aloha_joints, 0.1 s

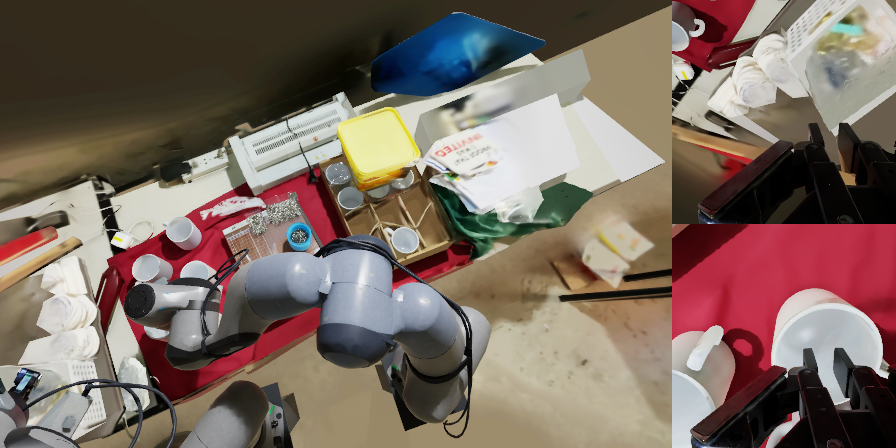R joints 38 30 27 -107 -18 133 5, 295 306 94, -1 -2 -100, -93 37 0, 20. L joints 37 -67 13 -151 16 115 -8, 185 527 458, 33 38 -86, -77 64 -1, 20. Camera 61 -20 1200, 33 -11 -94, -31 -95 0
[0.639, -1.176, 0.230, -2.632, 0.276, 1.998, -0.137, 0.22, 0.657, 0.517, 0.466, -1.876, -0.309, 2.315, 0.095, 0.23]

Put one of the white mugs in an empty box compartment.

[0.639, -1.176, 0.230, -2.632, 0.276, 1.998, -0.137, 0.23, 0.660, 0.529, 0.454, -1.906, -0.328, 2.376, 0.109, 0.22]
